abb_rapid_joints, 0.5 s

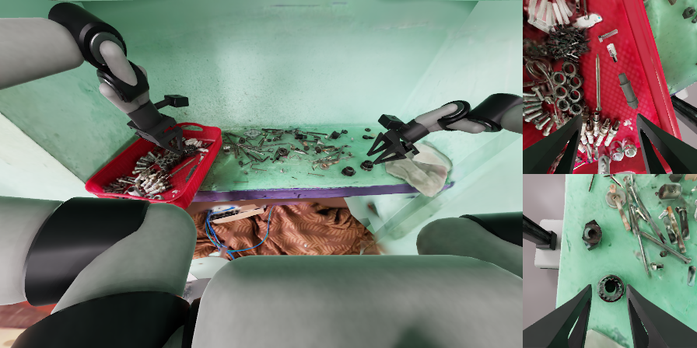R joints 21 116 30 -108 56 -8 -77, 471 -306 48, -3 58 -82, 100 4 -1, 38. L joints 11 115 49 -125 100 79 -21, 438 312 109, 18 -10 -98, -50 -86 0, 59. Torso joints 634. Base. Camera 66 64 391, 69 -1 -72, 0 -100 1
T_ROB_R: MoveAbsJ [20.6,116.5,30.4,-107.9,56.5,-8.4,-77.3], vmax, fine, tool0;
T_ROB_R: g_MoveTo 38.2;
T_ROB_L: MoveAbsJ [10.5,114.5,48.5,-125.1,100.3,78.6,-21.3], vmax, fine, tool0;
T_ROB_L: g_MoveTo 58.7;
Set_torso [633.7];
Set_base [0.0,0.0,0.0];

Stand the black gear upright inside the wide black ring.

T_ROB_R: MoveAbsJ [10.9,111.2,26.0,-107.6,54.4,-6.2,-83.8], vmax, fine, tool0;
T_ROB_R: g_MoveTo 60.3;
T_ROB_L: g_MoveTo 60.0;
